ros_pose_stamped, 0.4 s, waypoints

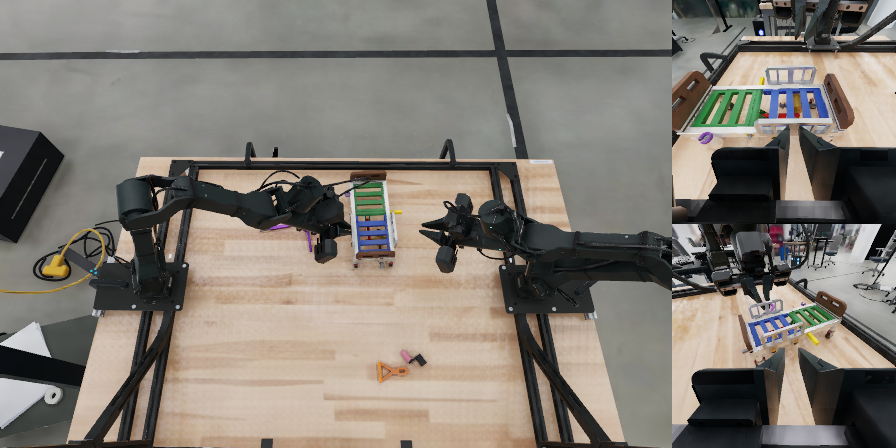R 110 -194 129, 34 82 -46, 92 -38 1, 14. L 123 -10 93, 4 -80 -60, -100 -5 0, 10. Camera -318 14 1017, 44 1 -90, 1 -100 0
right_pose: {position: {x: 0.1101, y: -0.1937, z: 0.1290}, orientation: {x: -0.710, y: -0.476, z: -0.433, w: 0.285}}
right_gripper: {position: 0.0141}
left_pose: {position: {x: 0.1234, y: -0.0099, z: 0.0927}, orientation: {x: 0.647, y: -0.617, z: 0.325, w: 0.308}}
left_gripper: {position: 0.0096}

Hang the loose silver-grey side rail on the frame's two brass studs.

right_pose: {position: {x: 0.1112, y: -0.1924, z: 0.1322}, orientation: {x: -0.712, y: -0.473, z: -0.433, w: 0.285}}
right_gripper: {position: 0.0133}
left_pose: {position: {x: 0.1234, y: -0.0097, z: 0.0920}, orientation: {x: 0.647, y: -0.617, z: 0.325, w: 0.308}}
left_gripper: {position: 0.0223}
